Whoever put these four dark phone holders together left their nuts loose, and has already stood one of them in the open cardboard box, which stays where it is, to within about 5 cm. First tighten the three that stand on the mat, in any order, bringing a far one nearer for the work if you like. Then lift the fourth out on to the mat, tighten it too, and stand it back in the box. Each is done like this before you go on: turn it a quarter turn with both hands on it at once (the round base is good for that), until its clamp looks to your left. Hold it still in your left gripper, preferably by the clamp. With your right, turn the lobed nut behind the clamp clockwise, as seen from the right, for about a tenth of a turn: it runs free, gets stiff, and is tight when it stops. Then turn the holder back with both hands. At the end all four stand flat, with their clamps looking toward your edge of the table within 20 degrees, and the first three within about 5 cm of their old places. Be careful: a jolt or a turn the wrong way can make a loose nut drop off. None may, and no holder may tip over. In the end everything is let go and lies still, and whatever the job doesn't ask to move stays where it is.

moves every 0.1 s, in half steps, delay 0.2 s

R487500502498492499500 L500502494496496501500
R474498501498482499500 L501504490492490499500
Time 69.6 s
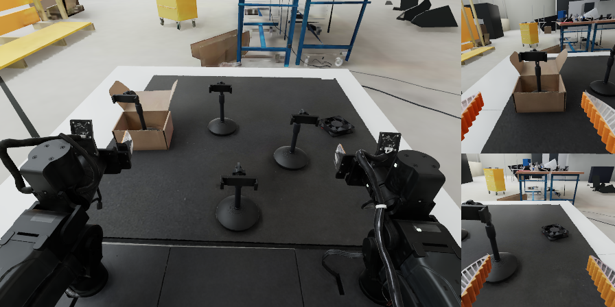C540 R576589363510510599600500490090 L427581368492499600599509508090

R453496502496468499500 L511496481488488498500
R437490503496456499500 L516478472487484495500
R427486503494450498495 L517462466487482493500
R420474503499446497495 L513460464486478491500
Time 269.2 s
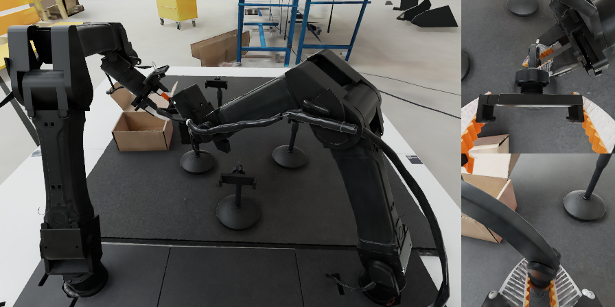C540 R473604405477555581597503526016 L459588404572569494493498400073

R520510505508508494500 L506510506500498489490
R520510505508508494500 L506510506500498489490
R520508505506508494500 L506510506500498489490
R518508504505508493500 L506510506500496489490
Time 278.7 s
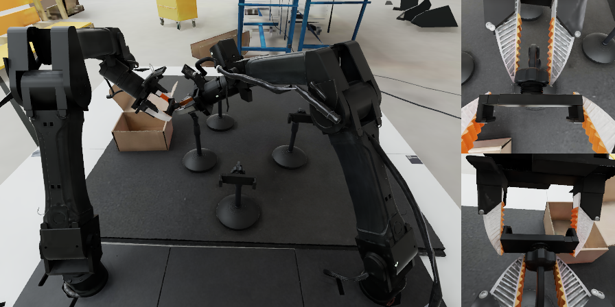C540 R462586405412547508506494600026 L458590405575565496495500400073

R505498491443500505490 L506500494
R506498489443500505490 L508498494
R508496488441500504490 L508498494
R509496486447500505490 L508500494
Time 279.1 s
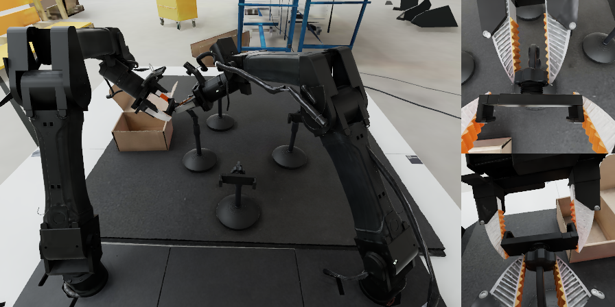C540 R462586405412547497506519598026 L458590405575566497496500400073

R510496484451500506490 L506500494
R510496484456500505490 L506500494
R511496483456498503490 L506498494
R513496481458498504490 L506500494
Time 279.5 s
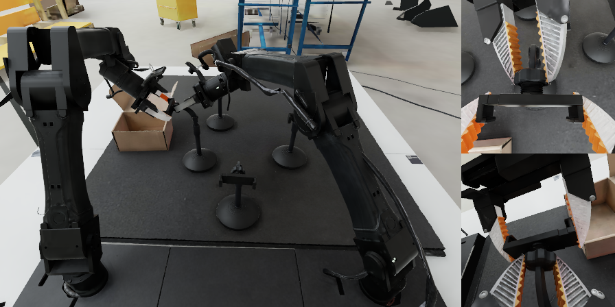C540 R462586405411544489507538592026 L458590405575566497495500400073

R513496481460498505490 L506498496
R513494481467498503490 L506500496
R513494481467498503490 L506500496
R513494481469498504490 L506500496
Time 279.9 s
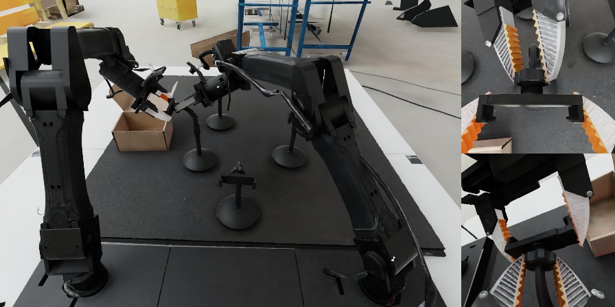C540 R462586405411542485507546589026 L458590405575566497495500400073

R511494481469500504490 L506500496
R511496481469500504490 L506500494
R511496483471498503490 L504500495
R510496484476498502490 L503500497
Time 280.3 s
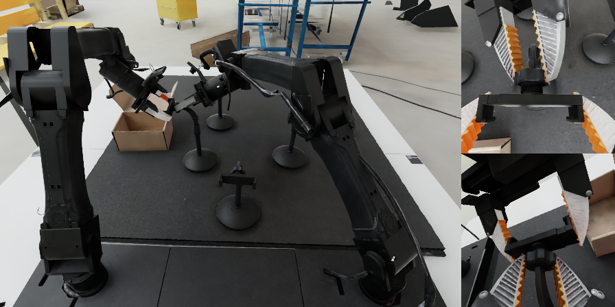C540 R462586405411542484507548587026 L458590405576565496496499400073

R505496487482498502490
R504498489489498502490
R501498492493498502490 L497502503506504502490
R502498494 L496502505508504501490
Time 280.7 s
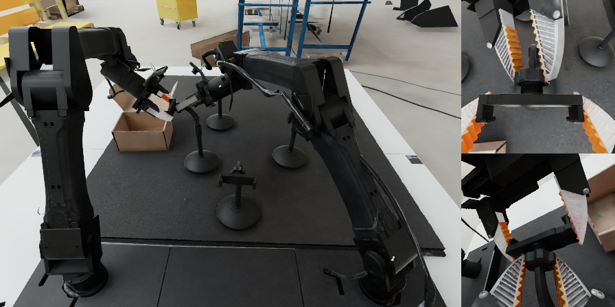C540 R463586404410539481507555583026 L459589404576565494496496400073

R501500496 L495502507508504501490
L495502509508502501490
L497502509508502501490
L497502509508502501490
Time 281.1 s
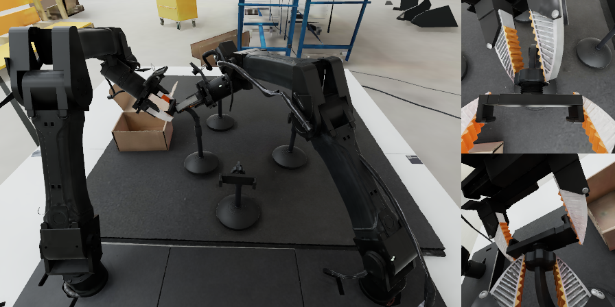C540 R463586403410539480506558581026 L460589404576565494496495400073

L497502509508502501490
L497502509508502501490
L497502509506500502490
L497502509
L497502508
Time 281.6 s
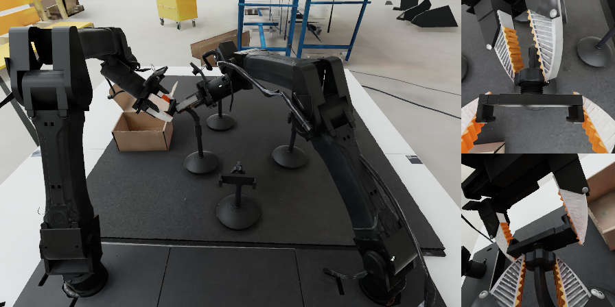C540 R463586403410539479506558581026 L460589403576565494495496400073

L495502507
L496502505
L496502505
L496502505
L496502505
R498498499502500501528 L496502505
R497498501504500501528 L497502503
R500500506509506499520
R500506513517514493500 L497498497492494499490
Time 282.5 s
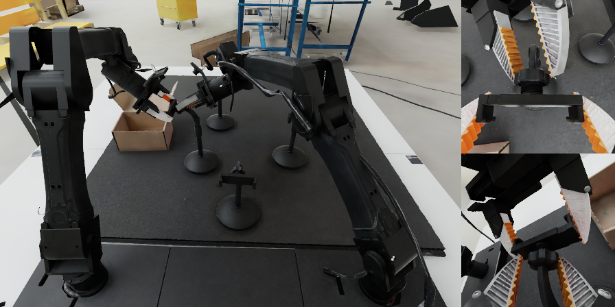C540 R464585403410537478505560580043 L460590404575566494492500400073

R508506518525526490500 L497498497492494499490
R517480525540536489500 L497498497492496499490
R525458530550546484500 L499498496492496499490
R531458532549552481500 L501498498494496500490
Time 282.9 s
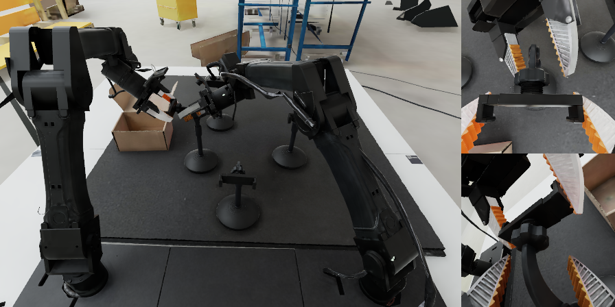C540 R466592401410537479509565576054 L460590404575566495492501400073

R533468533546556478505 L500498500494496500490
R534476536544558478505 L500498500496496499490
R526484539545562480500
R517484540549564481500
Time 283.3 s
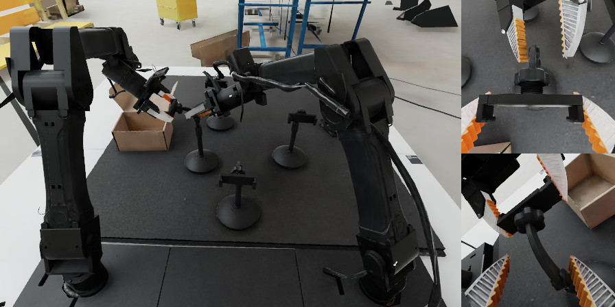C540 R473591401411546500529555579057 L460590404575566494492501400073

R510484542551564482500
R507476545554566485500
R510472548554568485500
R515470548554570485500
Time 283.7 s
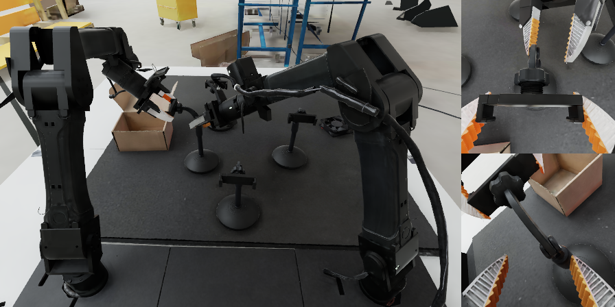C540 R476598399420555522551545574058 L460590404575566495493500400073

R517466548552570485500
R522464546550570484500
R524462547549570481500
R526462547549572481500
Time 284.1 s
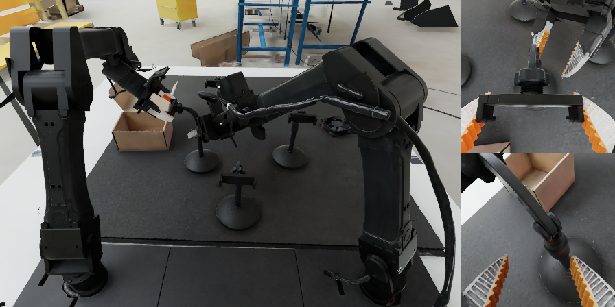C540 R475605397433560543569531565058 L460590404575566495493500400073

R524464551545572480496
R524474551542568479500
R525480549535558481500
R520476550534552482500
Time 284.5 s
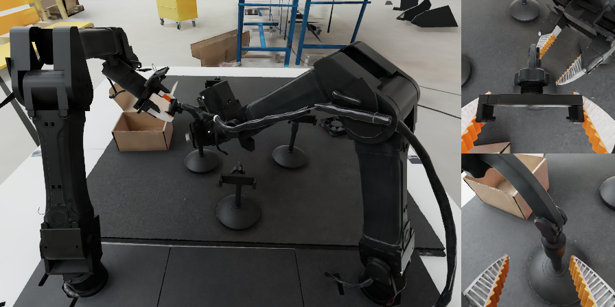C540 R475606398450560563584517551057 L460590404575566495493500400073

R518468545531548485500
R514468539529544485500
R515470531526538486500
R514474526524534485494
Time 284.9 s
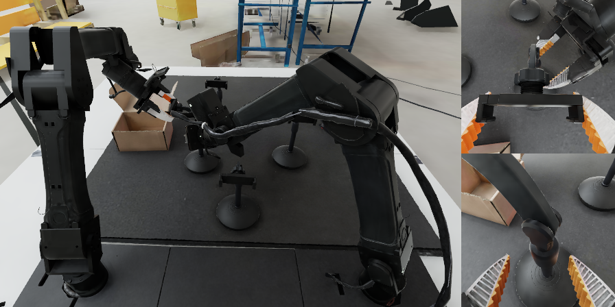C540 R475609402464559573592509538055 L460590404575566495493500400073

R511474523522530485494
R509470522522526487500
R512468519523524489500
R515468516523522489500
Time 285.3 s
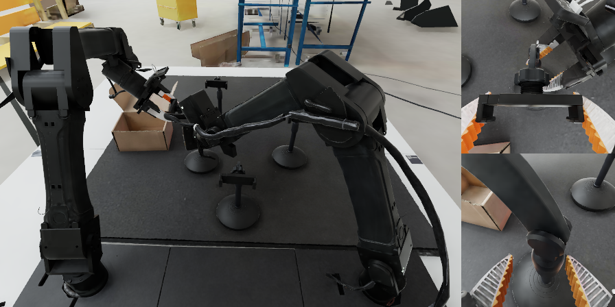C540 R474610404471559576595506532050 L460590405575565495493500400073

R515468516520520490500
R514468515520520490500
R514468515520520490500
R515470516520518490500
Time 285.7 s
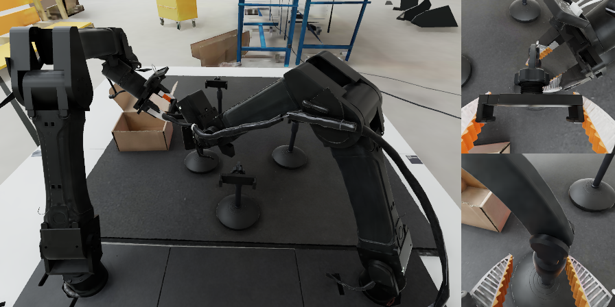C540 R474609404473558577595505530050 L460590405575565495493500400073

R520476516518518492500
R525482520515516493500
R521484518513514494500
R516486514510510495500
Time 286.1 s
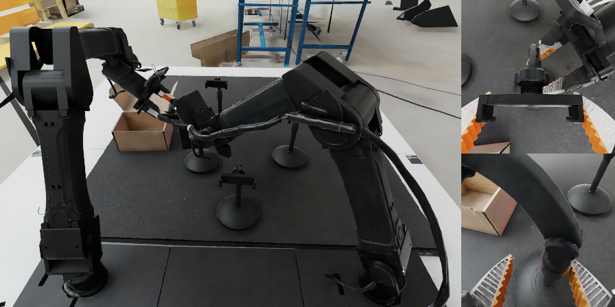C540 R473608404476556580596502528050 L460590405575565495493500400073

R511488510508508496500
R508490507504504499500
R502494505
hold
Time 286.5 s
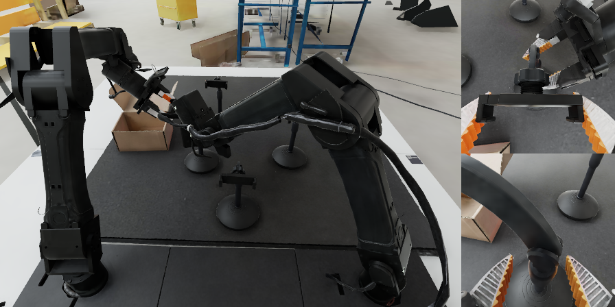C540 R475606405481553583597499523050 L460590405575565495493500400073

hold
hold
R500500500500500500472
R500500500500500500472
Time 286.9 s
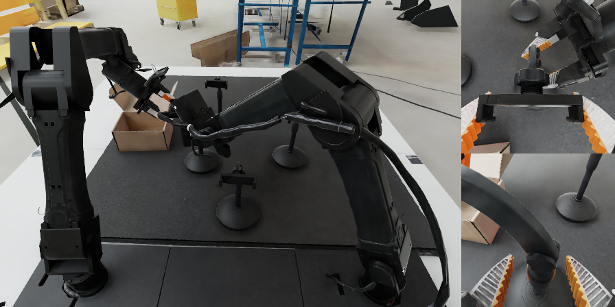C540 R476606406482552583597498523050 L460590405575565495493500400073

R500500500500500500485
hold
hold
hold
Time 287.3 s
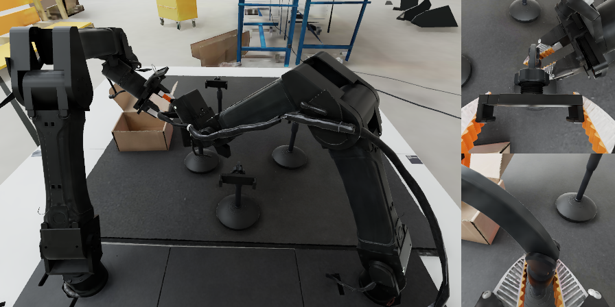C540 R476606406482552583597498523023 L460590405575565495493500400073

R500502500500500500487
R500502500498500499487 L499500497498500499490
R503492499498500499493 L499490496
R503484499499500497494 L499478496496500501490
R501470498498498499494 L501468498
